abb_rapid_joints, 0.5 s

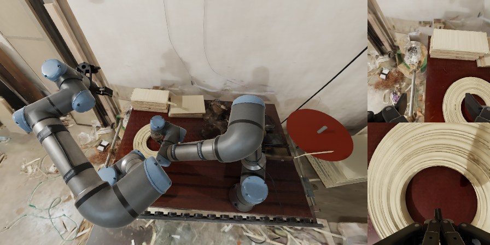R joints -14 -113 -110 -35 83 120, 313 181 60, 18 17 -97, -69 -68 -25, 0. L joints -44 -54 -111 -86 70 41, 376 428 409, 46 -2 -89, 2 -100 3, 88. Camera -189 -34 1031, 56 4 -83, 7 -100 0
T_ROB_R: MoveAbsJ [-14.3,-112.6,-109.8,-35.3,82.7,119.7], vmax, fine, tool0;
T_ROB_R: g_MoveTo 0.0;
T_ROB_L: MoveAbsJ [-44.0,-54.2,-111.1,-85.9,69.7,40.7], vmax, fine, tool0;
T_ROB_L: g_MoveTo 87.6;

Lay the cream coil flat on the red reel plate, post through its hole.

T_ROB_R: MoveAbsJ [-12.3,-113.7,-114.0,-30.2,82.3,121.6], vmax, fine, tool0;
T_ROB_R: g_MoveTo 0.4;
